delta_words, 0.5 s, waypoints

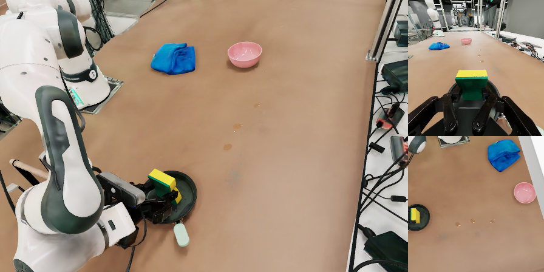R -192 666 410, 47 52 71, 84 0 -54, 48. Camera 730, -9 75 66, 99 13 0

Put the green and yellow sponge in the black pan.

R right 1 down 16 near 3 tipnear 1 tipright 1 open 16
